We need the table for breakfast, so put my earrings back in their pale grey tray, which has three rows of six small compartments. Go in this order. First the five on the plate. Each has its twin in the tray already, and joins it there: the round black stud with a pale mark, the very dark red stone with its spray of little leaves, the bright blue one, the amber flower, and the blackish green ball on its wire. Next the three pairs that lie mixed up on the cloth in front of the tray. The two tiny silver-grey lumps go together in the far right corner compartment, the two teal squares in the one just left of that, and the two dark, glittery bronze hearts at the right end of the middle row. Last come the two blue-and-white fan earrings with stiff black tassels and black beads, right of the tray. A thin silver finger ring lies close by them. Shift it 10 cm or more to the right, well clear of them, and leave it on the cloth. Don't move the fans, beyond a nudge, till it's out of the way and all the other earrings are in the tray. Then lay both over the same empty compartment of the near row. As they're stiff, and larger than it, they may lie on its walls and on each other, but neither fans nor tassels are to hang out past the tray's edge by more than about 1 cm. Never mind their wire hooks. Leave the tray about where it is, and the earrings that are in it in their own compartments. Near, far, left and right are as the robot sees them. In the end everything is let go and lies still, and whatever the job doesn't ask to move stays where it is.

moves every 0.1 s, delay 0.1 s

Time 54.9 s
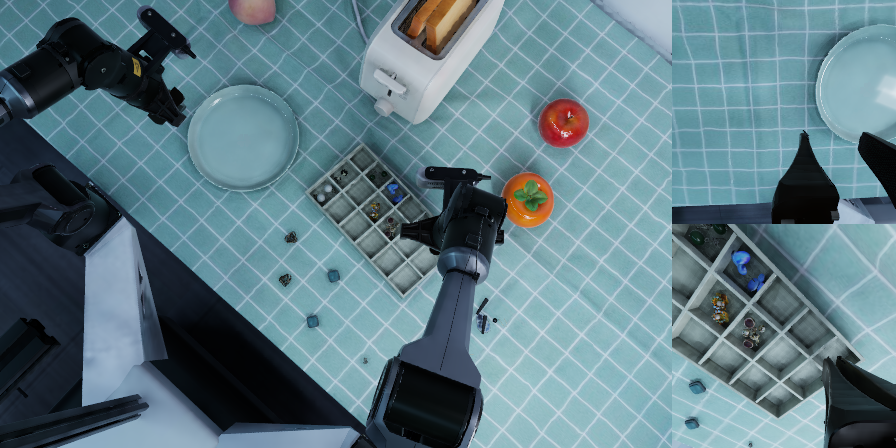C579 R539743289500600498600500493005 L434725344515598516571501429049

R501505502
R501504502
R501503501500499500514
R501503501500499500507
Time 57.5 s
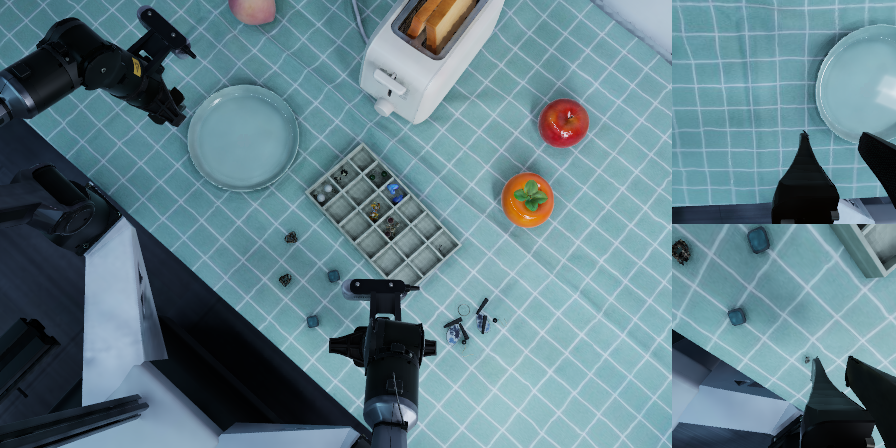C579 R513741249500600499600500497025 L434725344515598516571501429049

R490516482
R495510490
R498505494
R499502496
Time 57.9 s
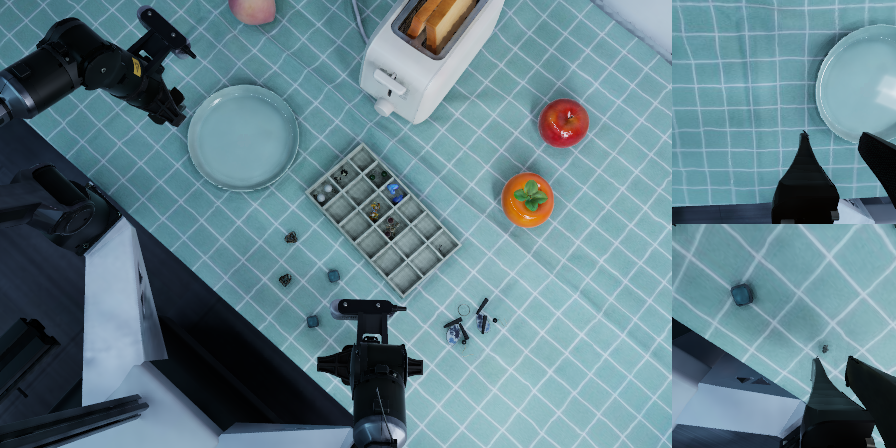C579 R509745244501600499600499497025 L434725344515598516571501429049

R499502496
R500502496
R500501497
R500501498
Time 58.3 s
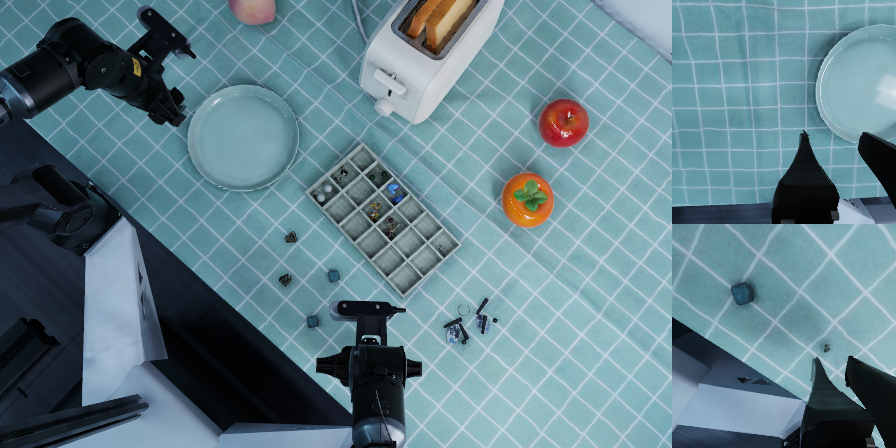C579 R509745244501600499600499496025 L434725344515598516571501429049

hold
hold
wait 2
R500503505
R500506510
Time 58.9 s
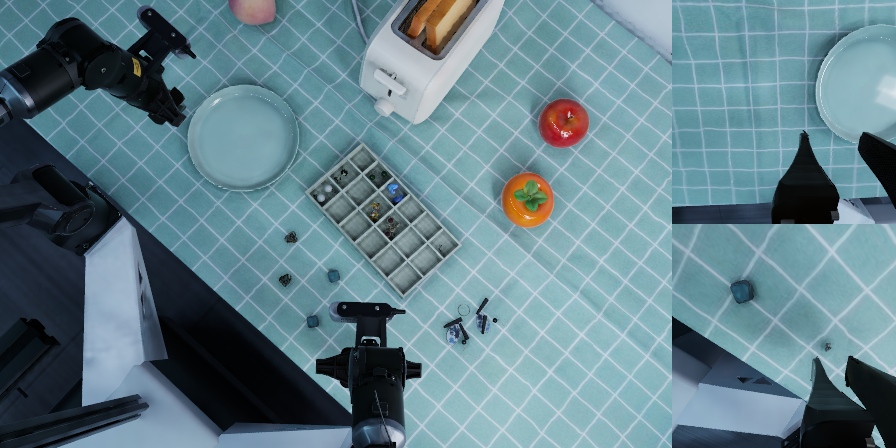C579 R509745243501600499600499496025 L434725344515598516571501429049

R500511509
R500514508
R500514506
R500515502
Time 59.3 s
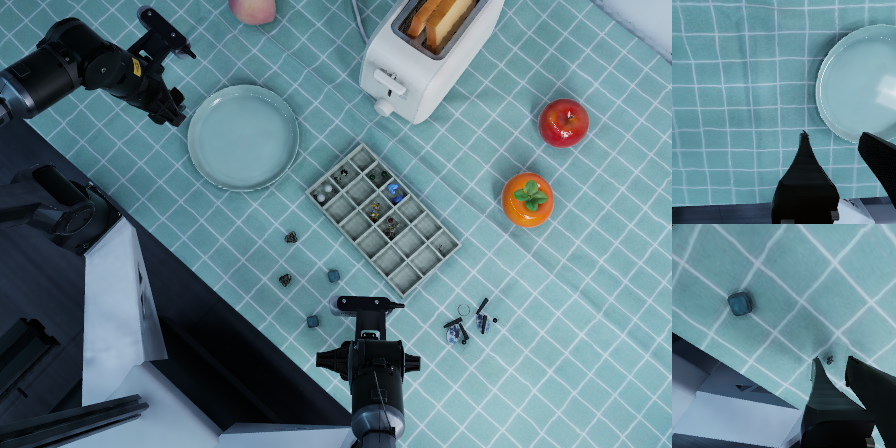C579 R509748246501600500600499496025 L434725344515598516571501429049

R500512499
R500509499
R500506499
R499504499
